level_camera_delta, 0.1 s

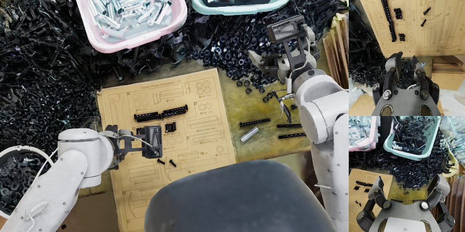R 219 1012 329, -28 58 77, 94 -1 35, 121. L -121 1127 116, 22 96 20, 5 20 -98, 23. Camera 1242, 0 99 16, 100 0 0

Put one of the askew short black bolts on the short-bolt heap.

L528514490494516508499
